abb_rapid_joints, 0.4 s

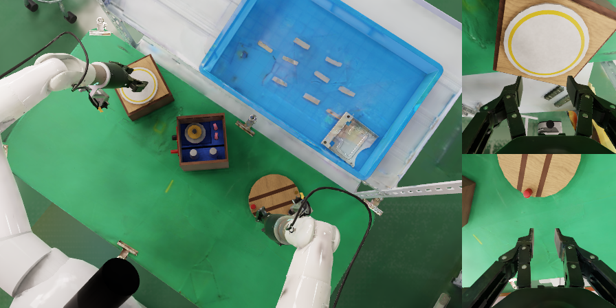R joints 139 -60 -127 60 -48 -79 127, 394 -206 189, -6 20 -98, -33 -93 -17, 28. L joints -123 37 104 -69 88 60 81, 530 385 140, 38 -4 -92, 9 100 0, 59. Camera 329 -141 1539, 13 10 -99, 60 -80 0
T_ROB_R: MoveAbsJ [139.5,-60.2,-127.3,59.7,-48.0,-79.3,127.4], vmax, fine, tool0;
T_ROB_R: g_MoveTo 28.5;
T_ROB_L: MoveAbsJ [-123.0,37.0,103.8,-69.4,87.8,60.3,81.1], vmax, fine, tool0;
T_ROB_L: g_MoveTo 59.5;

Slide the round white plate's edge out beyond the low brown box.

T_ROB_R: g_MoveTo 29.5;
T_ROB_L: MoveAbsJ [-119.7,41.9,103.0,-59.5,85.3,58.6,86.5], vmax, fine, tool0;
T_ROB_L: g_MoveTo 59.7;
